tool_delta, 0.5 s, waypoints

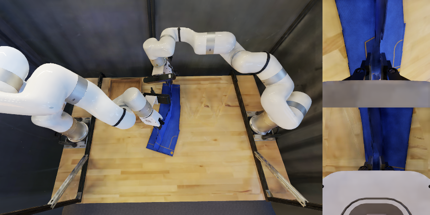R 46 797 557, 36 93 -11, -92 37 10, 12. L -21 798 268, 35 92 -14, 87 -38 -31, 12. Camera 890, -1 90 43, 100 1 0

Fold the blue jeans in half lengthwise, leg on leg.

R499506504500500500488 L500495502500500500488
